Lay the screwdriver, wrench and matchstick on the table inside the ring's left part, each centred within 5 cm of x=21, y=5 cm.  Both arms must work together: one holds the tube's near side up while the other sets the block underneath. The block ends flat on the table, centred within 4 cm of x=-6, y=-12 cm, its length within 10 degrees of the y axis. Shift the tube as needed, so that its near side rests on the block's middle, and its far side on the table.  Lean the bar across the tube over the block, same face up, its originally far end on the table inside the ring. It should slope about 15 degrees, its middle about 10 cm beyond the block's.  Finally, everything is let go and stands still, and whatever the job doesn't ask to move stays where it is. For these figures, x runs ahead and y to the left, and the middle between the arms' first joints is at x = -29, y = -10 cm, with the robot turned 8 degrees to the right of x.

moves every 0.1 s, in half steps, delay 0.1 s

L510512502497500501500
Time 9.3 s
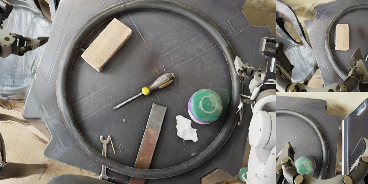C578 R580713317512559580599501485121e572726206 L433705338545554571583503445121e378719239

L520526504493502502500
L542550508483506506500e477472525
L556566511477506510500e474458546
L563578510469510514493
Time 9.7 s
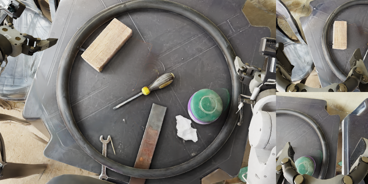C578 R580713317512559580599501485121e572726206 L440714339545563564582499443121e378716244

L567580509464512514493
L568576514462512515491e526462587
L568572512460512514495e536458589
L561574515461512517493
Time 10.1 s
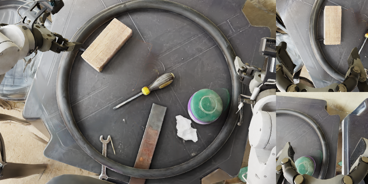C578 R580713317512559580599501485121e572726206 L453731340541582540578491437111e383710259

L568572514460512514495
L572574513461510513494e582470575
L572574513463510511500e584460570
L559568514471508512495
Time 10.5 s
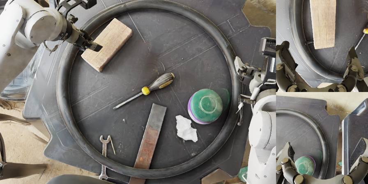C578 R580713317512559580599501485121e572726206 L468748343534594509574479436103e400705274

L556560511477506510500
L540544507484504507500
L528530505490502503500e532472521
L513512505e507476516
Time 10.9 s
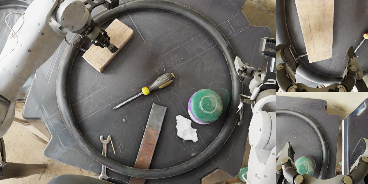C578 R580713317512559580599501485121e572726206 L476756343532595499572475436101e411701280

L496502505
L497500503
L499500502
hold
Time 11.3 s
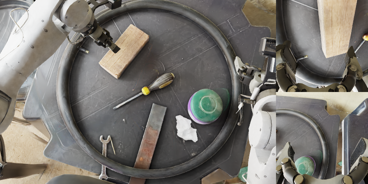C578 R580713317512559580599501485121e572726206 L476757344531595498573476436101e412699281

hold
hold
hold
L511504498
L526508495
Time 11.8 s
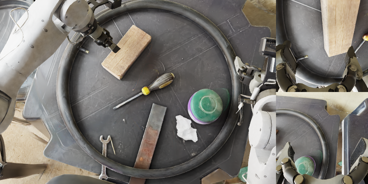C578 R580713317512559580599501485121e572726206 L476757344531595499573475436101e413699281

L547524490502502501506
L561538487502500501506e536494506
L553550486499500502506e535494505
L531554493
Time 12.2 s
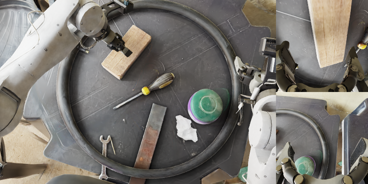C578 R580713317512559580599501485121e572726206 L487765342531595499573476436107e418699281

L515542495
L506530496
L499518497500502500460
L499510497500502500460
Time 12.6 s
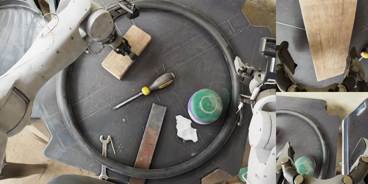C578 R580713317512559580599501485121e572726206 L491768341533595499572474435089e421699281

L492510499501500503460
L500500500500500500500
L500500500500500500508
L498500499500500500508
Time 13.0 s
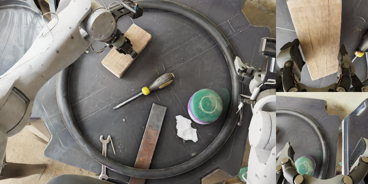C578 R580713317512559580599501485121e572726206 L492766341534594499571473435071e421699282

L497502497499500502508
hold
hold
hold
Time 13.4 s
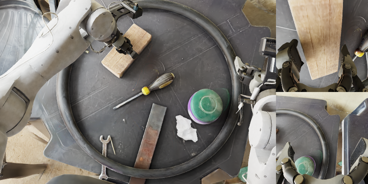C578 R580713317512559580599501485121e572726206 L492766341533594499572474435079e422699282

hold
L508510497496500499511
L515518495492498499511
L522512494494494498507
L526500493498490499500
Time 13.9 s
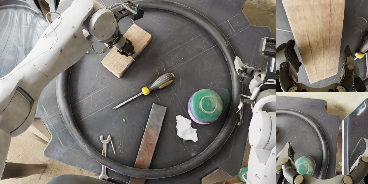C578 R580713317512559580599501485121e572726206 L494769340534594496573472438089e424699281

L528498489500488500500
L531498486501486498500
L531500486501486498500
L530500488501486498500e500498500
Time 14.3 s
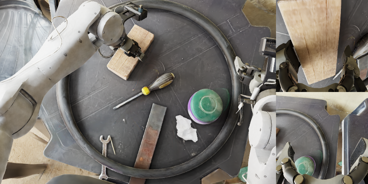C578 R580713317512559580599501485121e572726206 L498769339533594500579472446090e425700281

L530500488500488500500e503496503
L523498490502492501500
L517496494
L510498495
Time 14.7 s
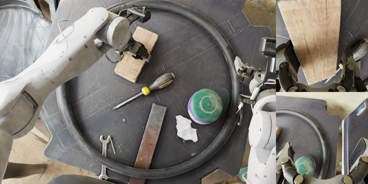C578 R580713317512559580599501485121e572726206 L503768337534594503583472452090e426700281

L503502497
hold
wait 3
L500482500
L497464501
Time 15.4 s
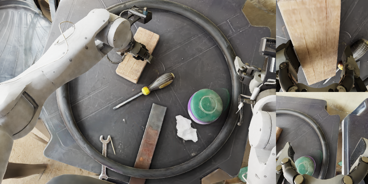C578 R580713317512559580599501485121e572726206 L503768336534594503583472452090e425700281

L497444503501506503500
L495432502502512505500
L503446493505516509500
L510466485505518510500
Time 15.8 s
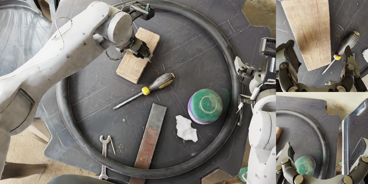C578 R580713317512559580599501485121e572726206 L503757335531595501580475446090e425696283

L522490466505526515493e519468512
L532500457508532518493e528466511
L534510447510542523484
L541512439510548523488
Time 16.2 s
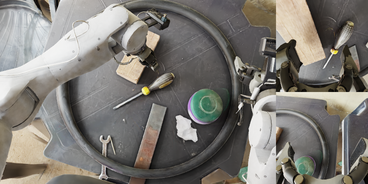C578 R580713317512559580599501485121e572726206 L509757326519598499568487428080e431691284

L540514442507540520485
L536512447506532517491
L525508465506520513492e535474499
L518506475503512508500e525470503
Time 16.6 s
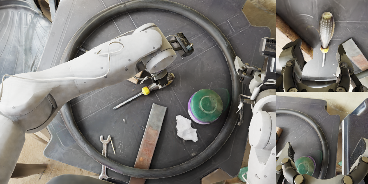C578 R580713317512559580599501485121e572726206 L517760313507600500548497412063e440689283

L503502499504504506500
L499500504
L498498506
L496498505
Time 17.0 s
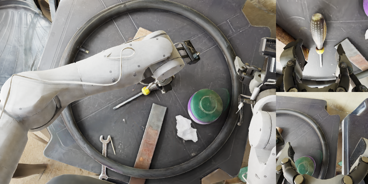C578 R580713317512559580599501485121e572726206 L517760313505600501547499412062e442686283

L496498505
L498498506
L499498504
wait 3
L502504501
L506506502
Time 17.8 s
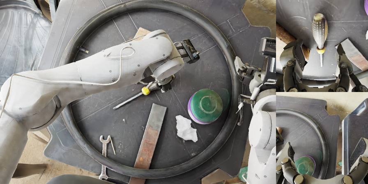C578 R580713317512559580599501485121e572726206 L517760314505600501548499412062e443686283

L509510504
L509510504
L507512503e513484501
L504510500e507480503
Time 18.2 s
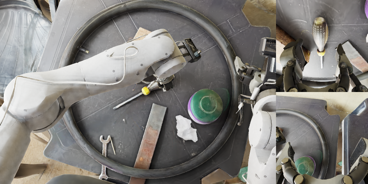C578 R580713317512559580599501485121e572726206 L519762314506600500548497412062e445686282

L500506506
L502508505
L506512502
L506514500
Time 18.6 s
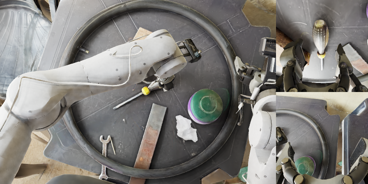C578 R580713317512559580599501485121e572726206 L520763315505600501548499412062e447684282

L504516500
L504514500e509492499
L504514500e509490499
L502510505
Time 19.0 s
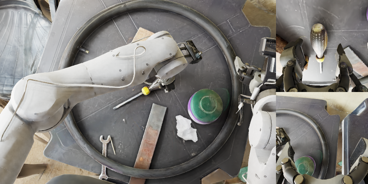C578 R580713317512559580599501485121e572726206 L520766315505600501548498412062e449684281

L503512503
L504512500
L503510497
L503510499
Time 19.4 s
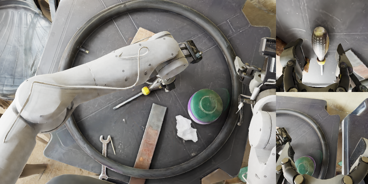C578 R580713317512559580599501485121e572726206 L521768316505600501548499412062e450684281

L501514498
L501516498
L501516498
L501512498e504494500
